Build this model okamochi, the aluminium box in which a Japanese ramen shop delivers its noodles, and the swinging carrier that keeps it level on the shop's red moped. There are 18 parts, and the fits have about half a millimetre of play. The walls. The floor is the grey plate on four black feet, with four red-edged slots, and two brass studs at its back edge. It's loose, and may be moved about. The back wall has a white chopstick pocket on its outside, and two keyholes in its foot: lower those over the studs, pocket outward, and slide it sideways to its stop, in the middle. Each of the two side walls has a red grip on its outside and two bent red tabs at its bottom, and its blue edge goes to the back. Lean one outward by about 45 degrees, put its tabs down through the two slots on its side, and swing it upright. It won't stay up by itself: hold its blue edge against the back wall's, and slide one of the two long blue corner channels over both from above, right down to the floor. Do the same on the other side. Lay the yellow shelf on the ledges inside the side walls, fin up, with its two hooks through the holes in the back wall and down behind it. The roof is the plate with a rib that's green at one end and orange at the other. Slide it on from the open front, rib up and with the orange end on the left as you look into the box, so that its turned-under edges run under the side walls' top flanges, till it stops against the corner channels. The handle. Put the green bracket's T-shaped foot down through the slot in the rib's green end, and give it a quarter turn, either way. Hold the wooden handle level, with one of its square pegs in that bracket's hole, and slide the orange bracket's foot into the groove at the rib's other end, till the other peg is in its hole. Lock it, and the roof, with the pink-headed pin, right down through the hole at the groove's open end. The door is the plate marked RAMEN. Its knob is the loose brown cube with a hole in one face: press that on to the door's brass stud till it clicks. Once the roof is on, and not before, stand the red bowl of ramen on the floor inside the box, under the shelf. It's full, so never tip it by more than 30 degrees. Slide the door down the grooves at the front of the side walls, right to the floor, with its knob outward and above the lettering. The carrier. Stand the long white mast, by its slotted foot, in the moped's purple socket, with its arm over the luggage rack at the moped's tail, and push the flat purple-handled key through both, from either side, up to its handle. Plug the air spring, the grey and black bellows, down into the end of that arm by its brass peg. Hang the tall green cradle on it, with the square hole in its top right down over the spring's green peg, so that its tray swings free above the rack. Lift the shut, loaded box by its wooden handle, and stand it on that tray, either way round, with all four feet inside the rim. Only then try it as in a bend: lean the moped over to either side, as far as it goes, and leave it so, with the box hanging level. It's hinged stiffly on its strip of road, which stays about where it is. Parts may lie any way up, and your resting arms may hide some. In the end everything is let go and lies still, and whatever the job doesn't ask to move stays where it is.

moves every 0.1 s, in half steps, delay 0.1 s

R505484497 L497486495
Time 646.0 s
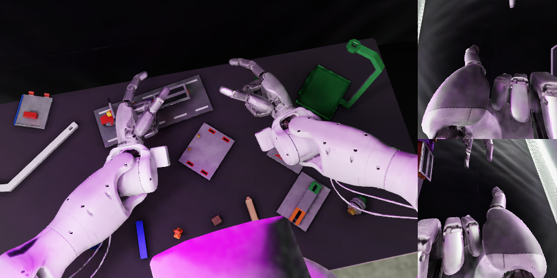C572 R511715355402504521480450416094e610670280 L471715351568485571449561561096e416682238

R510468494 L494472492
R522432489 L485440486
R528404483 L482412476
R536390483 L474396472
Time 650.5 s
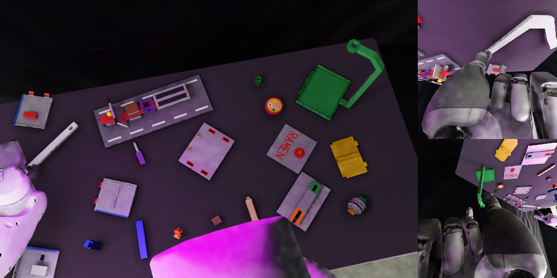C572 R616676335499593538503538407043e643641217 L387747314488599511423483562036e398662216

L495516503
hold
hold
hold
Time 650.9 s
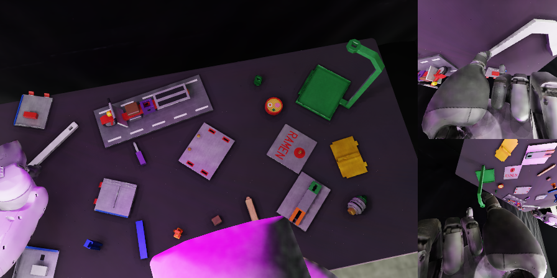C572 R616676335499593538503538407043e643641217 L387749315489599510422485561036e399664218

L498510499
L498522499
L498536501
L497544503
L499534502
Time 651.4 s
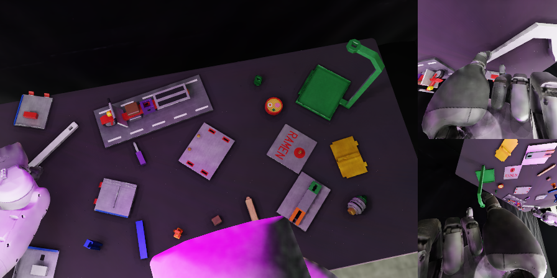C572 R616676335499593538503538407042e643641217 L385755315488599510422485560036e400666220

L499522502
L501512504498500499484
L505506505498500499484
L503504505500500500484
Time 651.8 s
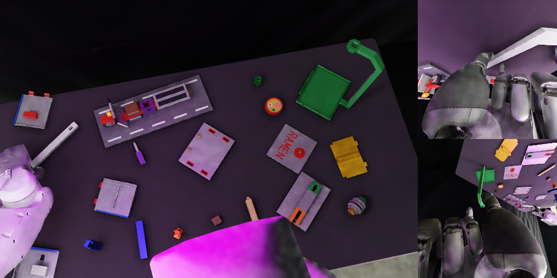C572 R616676335499593538503538407042e643641217 L386758316489599509422485560019e401668222

L501502502499500502491
L502502501500500500487
L500502500500500500487
L500502500500502500487
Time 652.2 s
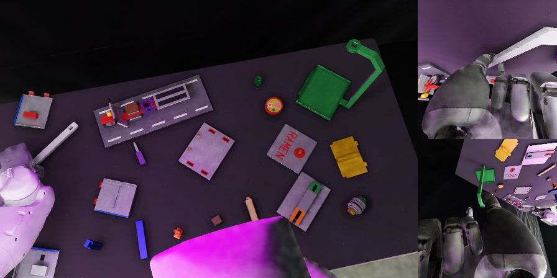C572 R616676335499593538503538407042e643641217 L386759316488599510422485560015e402668223

hold
hold
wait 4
R488504507 L501484498
R476508512502498499500 L501468498
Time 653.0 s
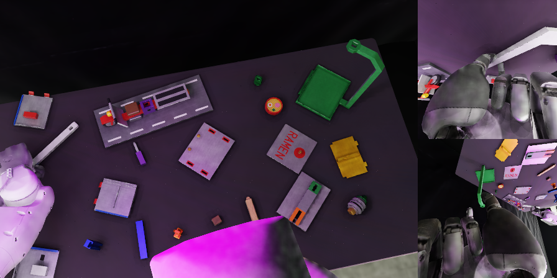C572 R615676335499593538503538407042e643641219 L387758316489599509422485561015e401667222

R444522524506494500500 L510436509501492480490
R420532534510494501500 L522412516503488457490
R403538538512492501500 L533404523506486439490
R394542540512492503500 L541408526507482429490
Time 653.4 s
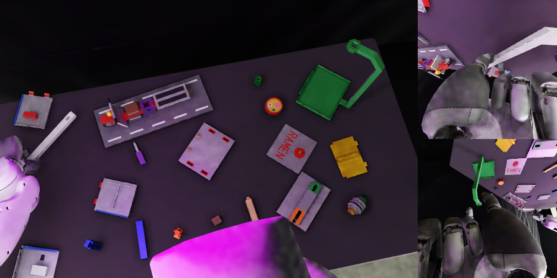C572 R600682342498590544507544411042e643642228 L392743318517598510417509555015e399662218

R390546538509492505500 L540414528507482427490
R388546538509492506500 L541420526507482427490
R389546536508492508500 L543424526507480427490
R389548536506492508500 L543428526505480427490
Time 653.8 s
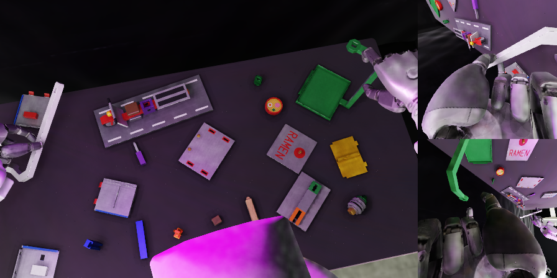C572 R576692350491586550509551414042e640645245 L402725324565573521427552545014e398660217

R389548534506494510494 L545436525503480426490
R389548534505494512494 L545440525503478426490
R388550532503494511500 L545446525503476426490
R388550530503496513500 L545450525501476428490
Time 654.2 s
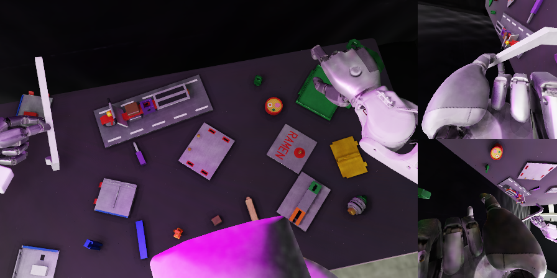C572 R553702358482583553508555417036e631651264 L412712329590526536461584538014e398662218

R388550530501496513500 L545456525499476429490e501504502
R386550529501496513500 L546458523497474429490e502502501
R387550527500498515495 L545462525495474428490
R387552525498500514495 L548468523493474428490
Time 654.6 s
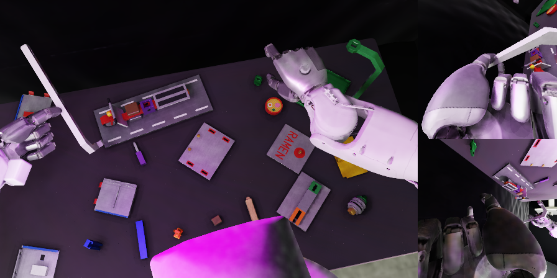C572 R530713365473580553504556418034e615660279 L422703334582478553504595532014e399664218

R387552527496500514500 L549472524490472429490
R385552527496498514500e402564531 L548476523488472430490
R386550523496498514500e397564522 L549480524484474429490
R387552521494500513500 L551484524482474431490
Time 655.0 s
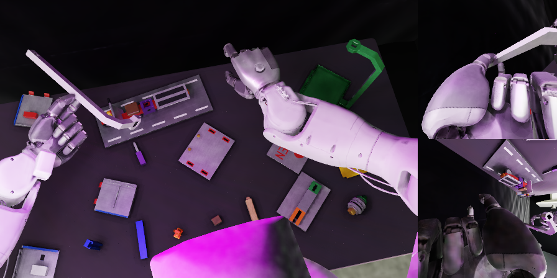C572 R506724371465578551499555416031e594671287 L432697339547447571548583530014e400669218

R387550521494500513500 L551490524480476430490
R389550520494500513500 L551492524478478430490
R405542515493500511500 L551496524473480431490
R421534510494500509500 L553500525471482432490
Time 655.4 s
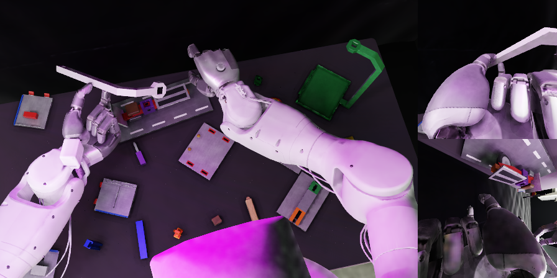C572 R485735376459577548494551414031e570679287 L443695345504448585580553529014e404675220

R448522507496500505500 L553506525469484431490
R466512501499500504500 L553508525467486431490
R485504502 L553512525466490433490
R492502498 L554516523466494435490
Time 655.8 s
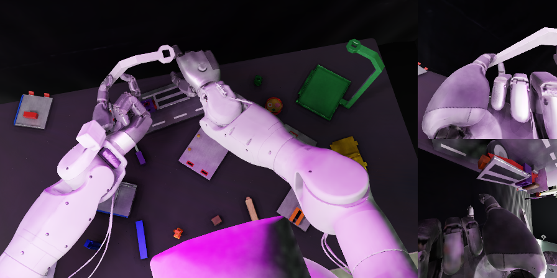C572 R477738377456576547493550413031e557682284 L454698350473478594594514531014e409682226

L541528517474496451490
L529534514482498466490
L514532508490500483490
L505526504
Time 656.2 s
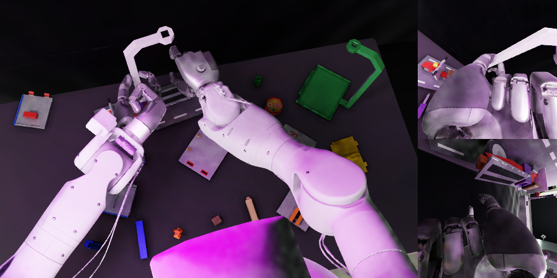C572 R477738377456576547493549413031e556682284 L460705353468500595594493532014e414686229

L500514500
hold
L502496501
L499496502
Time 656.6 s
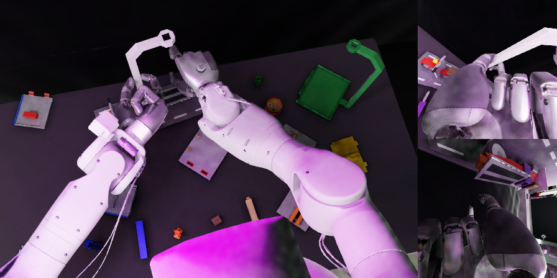C572 R477738377456576547493549413031e556682284 L460707353468500595595493532014e415687229

L499496502
hold
L499504498503502497490
L499510496504506495490
L499510498
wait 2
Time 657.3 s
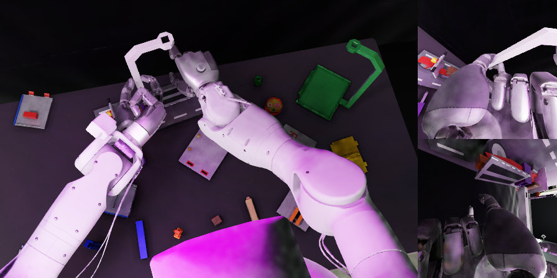C572 R477738377456576547493549413031e556682284 L460708352470499596595491529014e414687229

hold
L498500499
L499502498
L499508498
L500512500
L500514500
L500514500
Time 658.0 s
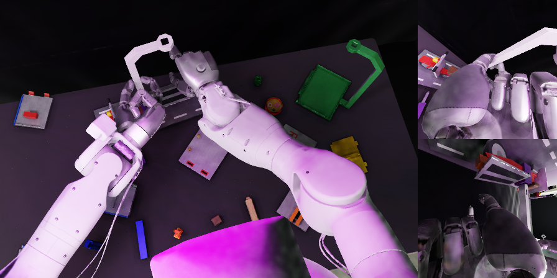C572 R477738377456576547493549413031e556682284 L460710352471499596595491529014e415688228

L500514500
L500514500
L500508500
hold
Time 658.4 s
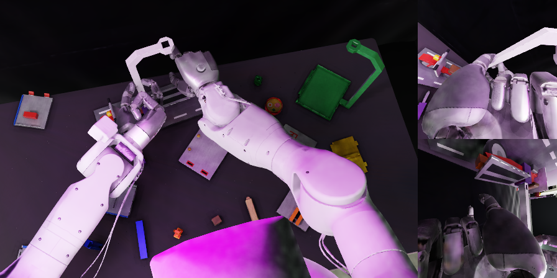C572 R477738377456576547493549413031e556682284 L460712352471499596595491529014e415689228

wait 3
L502500501
L502508501
L500516500
L500518500
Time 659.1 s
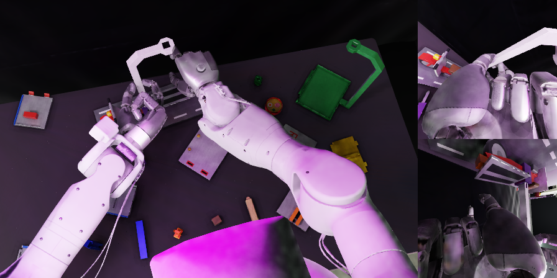C572 R477738377456576547493549413031e556682284 L460714352470499596595491529014e416689229

L500518500
L502518501
L502516501
L500508500
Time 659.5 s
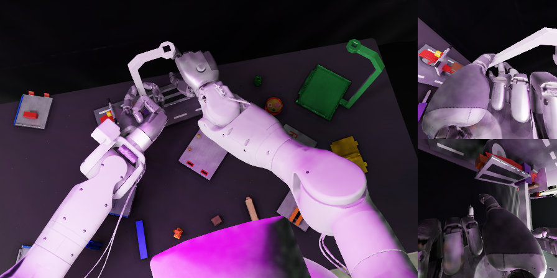C572 R477738377456576547493549413031e556682284 L460718352470499596595491529014e417690229

hold
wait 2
L500500500500500500514
hold
hold
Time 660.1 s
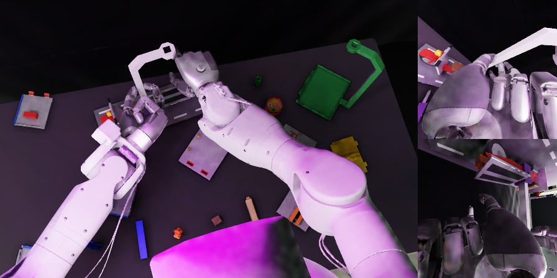C572 R477738377456576547493549413031e556682284 L460718352470499596595491529021e417690229

L500500500500500500491
L500500500500500500489
L500500500500500500495
hold
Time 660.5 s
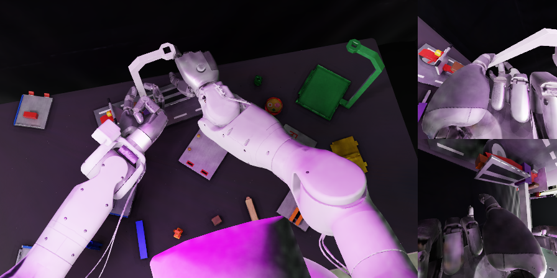C572 R477738377456576547493549413031e556682284 L460718352470499596595491529015e417690229

hold
hold
L501498498500500500514
L501494496500500500514
L499496496499498502508
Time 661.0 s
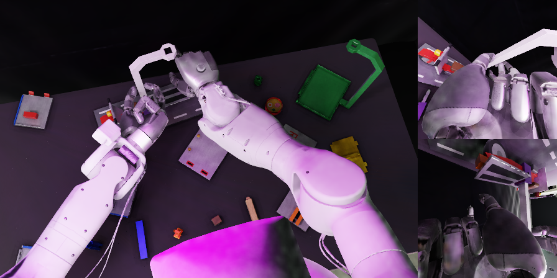C572 R477738377456576547493549413031e556682284 L460717352470499595595491529025e417690229

hold
hold
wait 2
L503502490
L506502479
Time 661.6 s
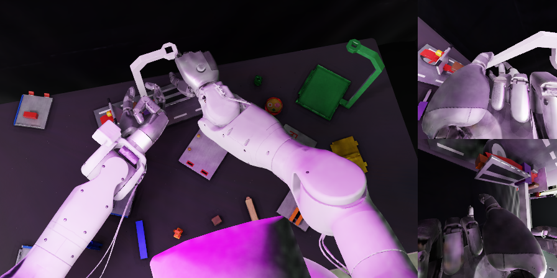C572 R477738377456576547493549413031e556682284 L461717351470499595595491530026e416690227

L510508457498500499500
L514512442496500499500
L504546433483496493500
L494576430470494488500
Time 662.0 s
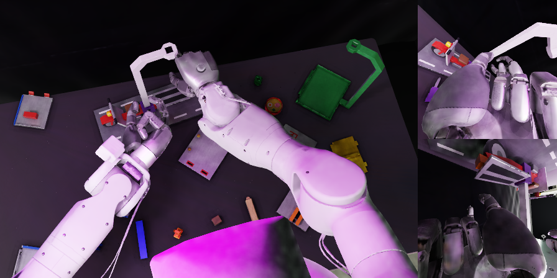C572 R477738377456576547493549413031e556682284 L463722339469505595594491531026e413690221

L491588425466494489500
L490588423466494489500
L489588425466494487500
L491586427468494487500e502514455
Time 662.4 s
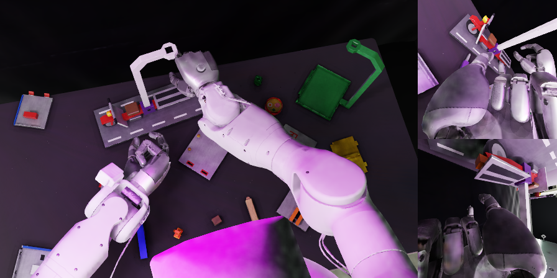C572 R477738377456576547493549413031e556682284 L461741323467532589592490538026e411690212

L494572438474494491500e509520459
L497558449477496492500
L498536468485498494500
L497522481490498497500
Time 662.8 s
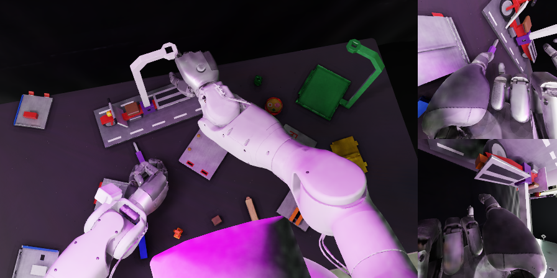C572 R477738377456576547493549413031e556682284 L460753313466548581590492543026e411692206

L500510492e510512486
Le509512488
hold
hold
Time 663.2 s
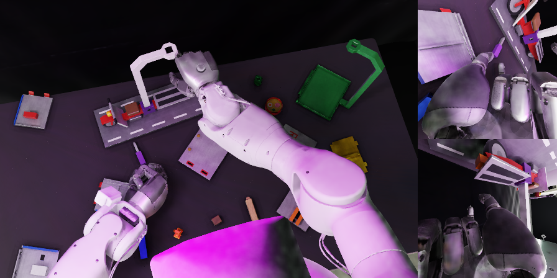C572 R477738377456576547493549413031e556682284 L459754312466550580590492543026e412693204

hold
hold
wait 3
L495506509
L493512519
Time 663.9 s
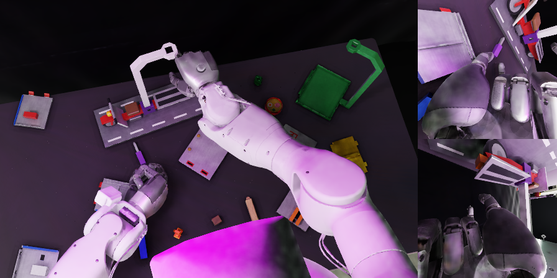C572 R477738377456576547493549413031e556682284 L459755312466550579590492543026e413694205

L488518530
L486522538e528528510
L490516530e528528503
L496512515
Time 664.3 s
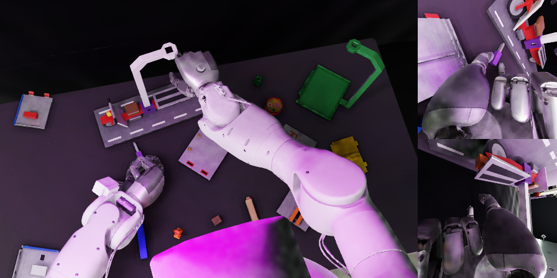C572 R477738377456576547493549413031e556682284 L456759319466550580590492543026e416697207

L498508508500500500491
L499506504502500501491
L499504502502500501486e515514490
L502504501500500500491e518518488
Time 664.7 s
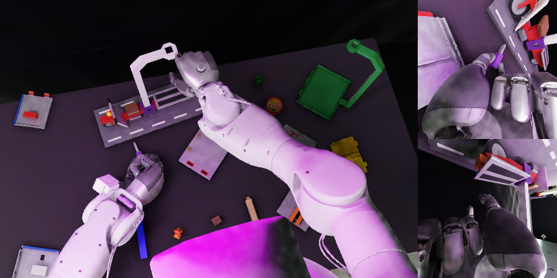C572 R477738377456576547493549413031e556682284 L456760320466549580590492543013e418699208

L502504499499500498489
L501504498498500499490
L499504498500500500490
L499504498
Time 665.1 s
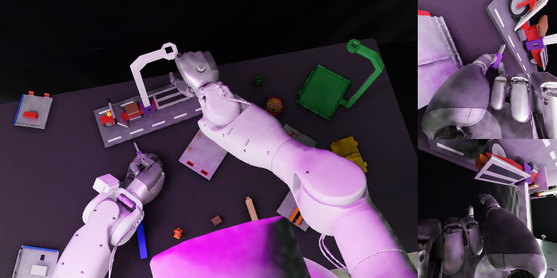C572 R477738377456576547493549413031e556682284 L456760320466549580590491543012e420701206

hold
hold
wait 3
R491490495492500500500 L500488500
R480480490484498498500 L500474500
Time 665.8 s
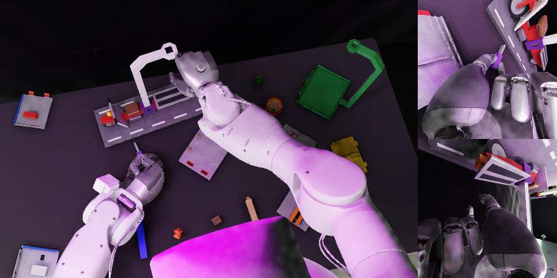C572 R476737376456578545493547412031e555681285 L457760320467550580590492543012e420701207

R464486480472496495500 L510458523500504500490
R449498465462496494500 L521450545502506501490
R458506470472496497500 L535448568502510499490e535520545
R478514482484496498500 L543456580501512498490e546524560
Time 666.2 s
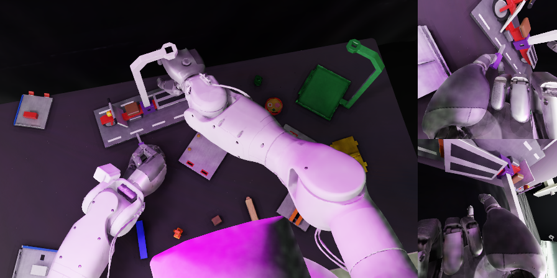C572 R468736371458587526497527404031e553678286 L460751328470550582592492538012e421701212

R492510492494498500500 L535476563502508499490
R497502497 L522494541502506501490
L511512520
L504518507
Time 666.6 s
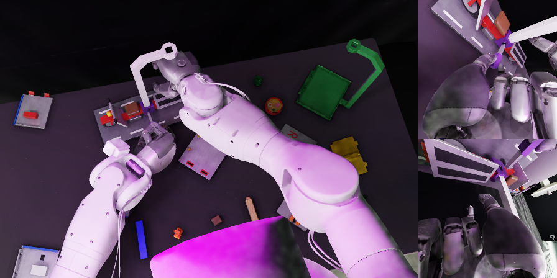C572 R467738369458588523498525403031e551678285 L466749337474549583594492534012e427704220

L501512502
L500500500e509508496
L500496500e507506496
hold
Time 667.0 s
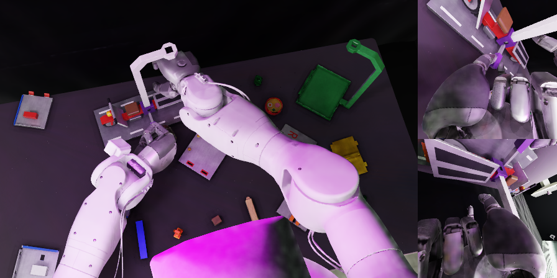C572 R467738370458588523498525403031e551678285 L465751337474549583594492534012e429704220

hold
hold
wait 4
L501500502501500496490
L501498502502500492490
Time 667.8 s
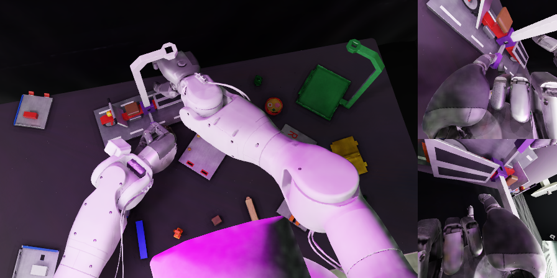C572 R467738370458588523498525403031e551678285 L466750338475549584594490534012e429705220

L498500506
L497500510
L496498514
L496500515e517508507
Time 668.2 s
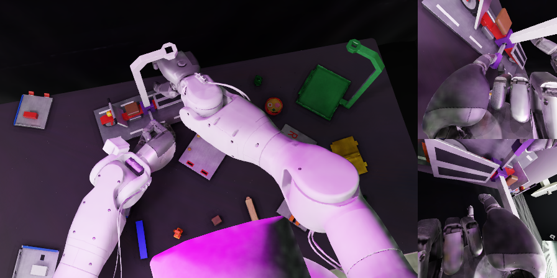C572 R467738370458588523498525403031e551678285 L465751339476549584593489534012e430705221

L496500514e517508507
L497502510
L498502506
hold
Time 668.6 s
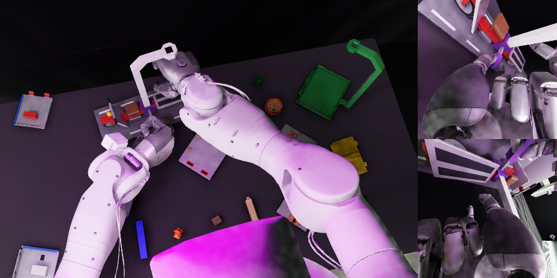C572 R467738370458588523498525403031e551678285 L464750342476549584593489534012e432705222

hold
hold
L498500506
L495500511
L494500515
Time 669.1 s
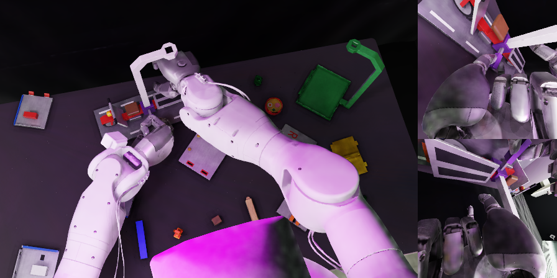C572 R467738370458588523498525403031e551678285 L464750343476549584593489534012e432705224

L493500517
L494500515
L494500515501500498490
L498500508
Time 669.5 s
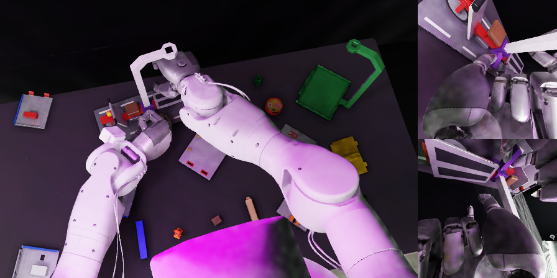C572 R467738370458588523498525403031e551678285 L463750346476549584593488533012e433705226

L499498502
hold
hold
L499500502500500500514
hold
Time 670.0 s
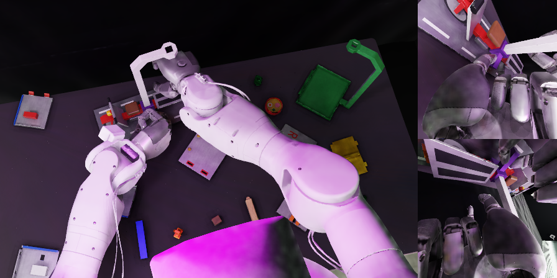C572 R467738370458588523498525403031e551678285 L463750346476549584593488533012e433704227

hold
L500500500500500500491
L498500499500500500490
hold
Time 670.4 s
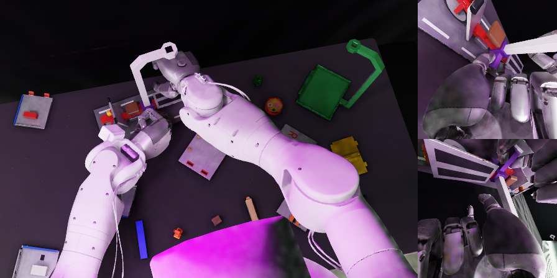C572 R467738370458588523498525403031e551678285 L463750346476549584593488533013e433704227

hold
hold
hold
L502496501500500500515
L504492499500500500515
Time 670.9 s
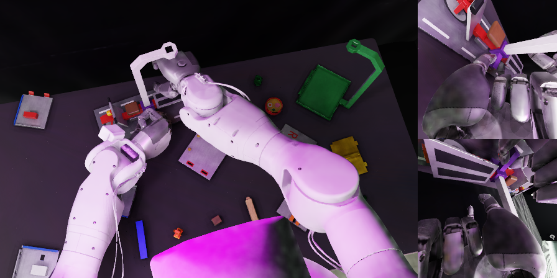C572 R467738370458588523498525403031e551678285 L463750346477549584593488533018e433704227

L502496499500500500508
hold
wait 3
L503494488
L506488477
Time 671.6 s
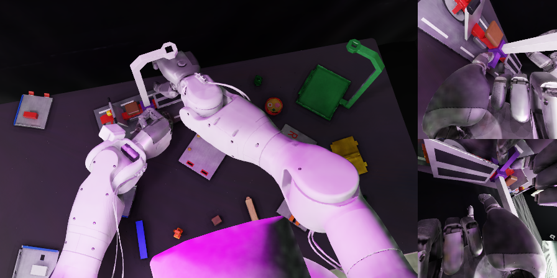C572 R467738370458588523498525403031e551678285 L463749345477549584593487533025e432704225

L504474462499500510500
L501462451501502521500
L485456455509508550500
L469456461514512578500
